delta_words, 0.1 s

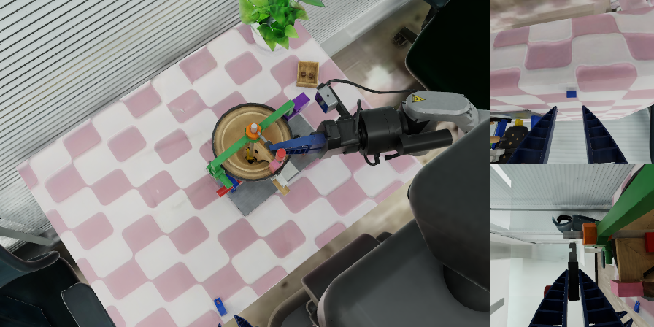R 61 859 248, -99 -1 -16, -1 100 3, 14. L -36 1070 -84, -31 77 56, -88 0 -48, 34. Camera 1120, 0 97 25, 100 0 0

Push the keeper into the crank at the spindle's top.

R left 1 away 2 tipaway 0 close 14 L tipaway 0 open 1
